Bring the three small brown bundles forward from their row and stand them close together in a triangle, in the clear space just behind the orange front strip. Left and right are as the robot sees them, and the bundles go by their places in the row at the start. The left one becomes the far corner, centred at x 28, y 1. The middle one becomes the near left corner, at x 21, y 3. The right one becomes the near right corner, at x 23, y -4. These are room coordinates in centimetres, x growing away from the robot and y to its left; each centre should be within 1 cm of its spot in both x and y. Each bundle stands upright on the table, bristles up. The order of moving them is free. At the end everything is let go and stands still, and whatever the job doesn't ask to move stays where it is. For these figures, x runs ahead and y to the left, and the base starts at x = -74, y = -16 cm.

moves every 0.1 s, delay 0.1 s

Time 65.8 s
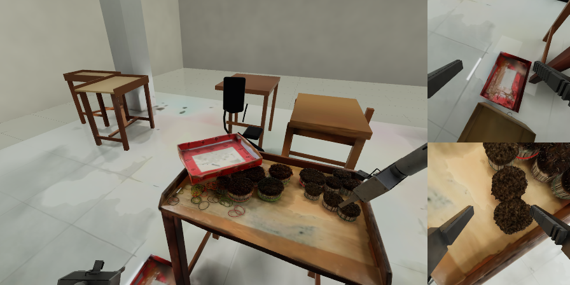C530 R608629374479591535586500551074e614608299 L395708365499571570600503499092e392643240 E500530

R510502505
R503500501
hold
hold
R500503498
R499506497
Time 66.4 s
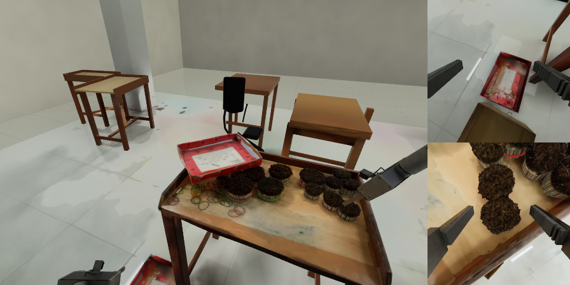C530 R611630376479591535586500551074e616607299 L395708365499571570600503499092e392643240 E500530

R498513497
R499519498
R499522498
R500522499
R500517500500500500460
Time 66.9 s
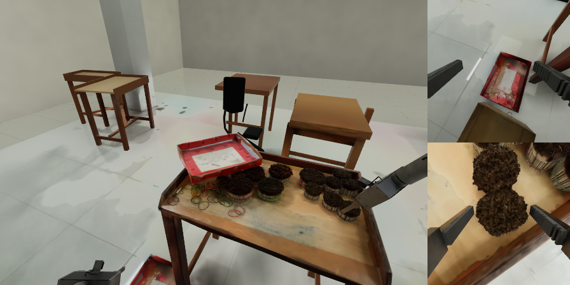C530 R611638374480591535586500550074e616611295 L395708365499571570600503499092e392643240 E500530

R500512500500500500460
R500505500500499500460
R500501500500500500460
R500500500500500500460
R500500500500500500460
